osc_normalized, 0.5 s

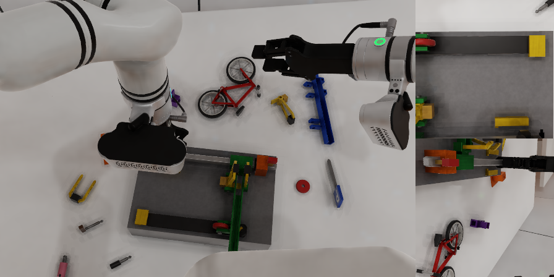R 477 -94 184, 42 77 -48, 5 51 86, 32. L 387 79 83, -1 0 -100, 21 98 -1, 9. Camera 87 33 753, 42 -4 -91, -10 -100 0

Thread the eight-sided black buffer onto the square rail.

[0.000, 0.000, 0.000, 0.000, 0.000, 0.000, -0.05, -0.014, -0.060, 0.000, 0.000, 0.000, 0.000, 1.00]
